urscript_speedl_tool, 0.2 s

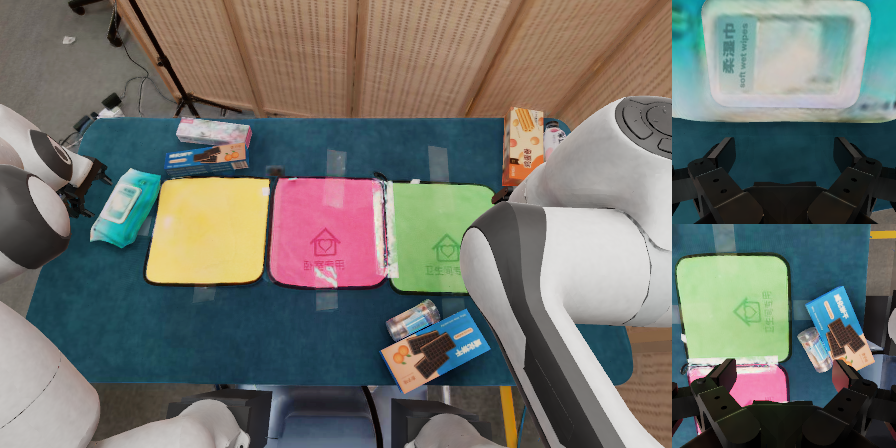R 244 549 168, 2 100 1, -5 1 -100, 85. L -615 835 401, 1 100 0, -28 0 -96, 85. Camera 864, -1 93 37, 100 1 0

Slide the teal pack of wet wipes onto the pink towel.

speedl(in_tool([0.000, 0.000, 0.000, 0.00, 0.00, 0.00]), a=5) # right
rq_move(0) # right
speedl(in_tool([0.082, 0.000, 0.019, 0.00, 0.00, 0.00]), a=5) # left
rq_move(0) # left
